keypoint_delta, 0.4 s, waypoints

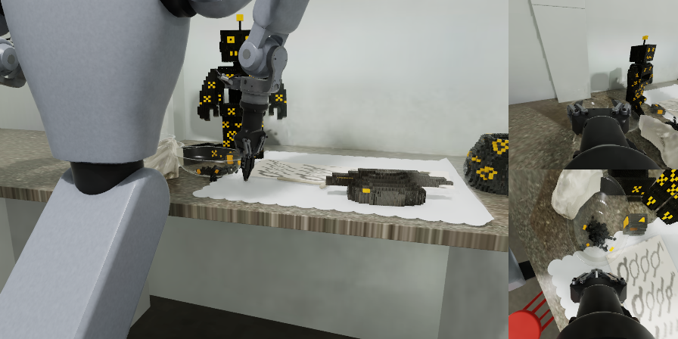R -20 254 960, -11 99 9, 66 1 75, 6. L -464 49 1199, 50 29 81, 85 1 -53, 90. Camera 270, 0 24 97, 100 0 0

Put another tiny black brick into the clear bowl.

R508433494503501504496501495
